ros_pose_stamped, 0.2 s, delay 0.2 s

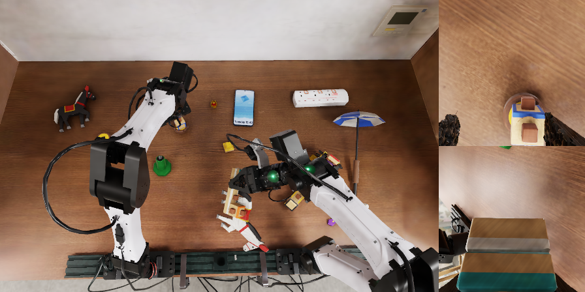R 200 -31 155, 0 77 -64, 22 -62 -75, 31. L 458 175 98, 32 23 -92, 51 -86 -4, 61. Camera 14 29 860, 39 -2 -92, -2 -100 1
right_pose: {position: {x: 0.2000, y: -0.0312, z: 0.1548}, orientation: {x: -0.900, y: -0.099, z: -0.049, w: 0.423}}
right_gripper: {position: 0.0311}
left_pose: {position: {x: 0.4581, y: 0.1747, z: 0.0980}, orientation: {x: -0.946, y: -0.253, z: -0.189, w: 0.072}}
left_gripper: {position: 0.0615}

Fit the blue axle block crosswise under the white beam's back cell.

right_pose: {position: {x: 0.2000, y: -0.0311, z: 0.1549}, orientation: {x: -0.900, y: -0.099, z: -0.049, w: 0.423}}
right_gripper: {position: 0.0000}
left_pose: {position: {x: 0.4550, y: 0.1657, z: 0.1015}, orientation: {x: -0.951, y: -0.247, z: -0.177, w: 0.059}}
left_gripper: {position: 0.0619}
